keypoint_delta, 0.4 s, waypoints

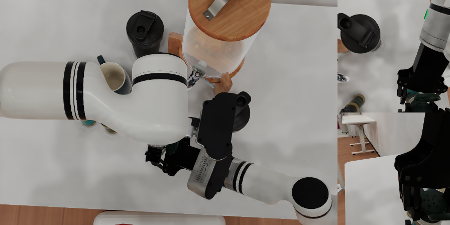R -6 715 100, -75 57 34, 40 -1 91, 37. L -4 655 99, -1 100 -1, -21 -1 -98, 36. Camera 865, 3 97 24, 100 -3 0

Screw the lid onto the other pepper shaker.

R502502500516502534486503466 L503497500498501481509499527
